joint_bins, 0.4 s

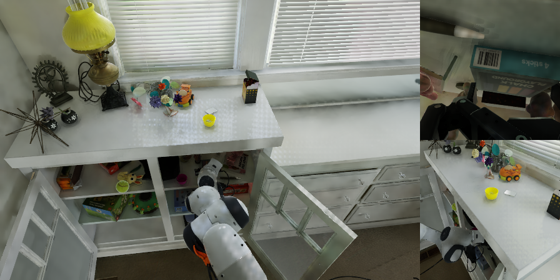R joints 8 77 -24 -75 20 196 5, 833 -183 -357, 71 -34 -62, 31 94 -16, 87. Camera -16 192 793, 64 -29 -71, -41 -91 1

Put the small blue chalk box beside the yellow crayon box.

123 126 133 126 124 130 126 254
